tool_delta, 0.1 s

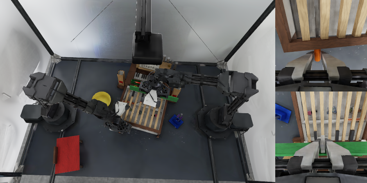R 98 817 366, -3 100 -8, -96 0 28, 10. L -82 966 213, 16 99 -5, 94 -17 -29, 15. Camera 998, 2 90 43, 100 -2 0

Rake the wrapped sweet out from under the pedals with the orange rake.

R500500500500500500490 L498498500501492499485
